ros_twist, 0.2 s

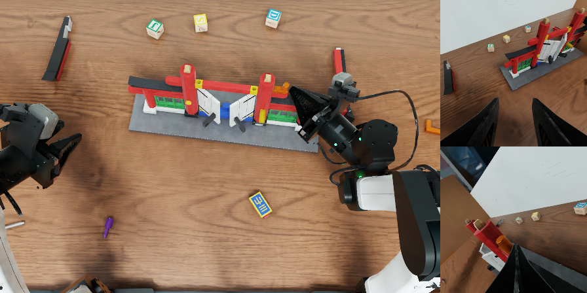R 399 -116 169, 74 67 0, 58 -64 -50, 0. L 288 293 220, 70 -51 -50, -59 -81 0, 41. Camera 31 37 885, 33 -1 -94, 1 -100 1

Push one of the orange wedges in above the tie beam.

right_twist: {linear: {x: -0.014, y: -0.086, z: 0.004}, angular: {x: 0.01, y: 0.03, z: 0.02}}
right_gripper: {position: 0.040}
left_twist: {linear: {x: 0.000, y: 0.000, z: 0.000}, angular: {x: 0.00, y: 0.00, z: 0.00}}
left_gripper: {position: 0.041}
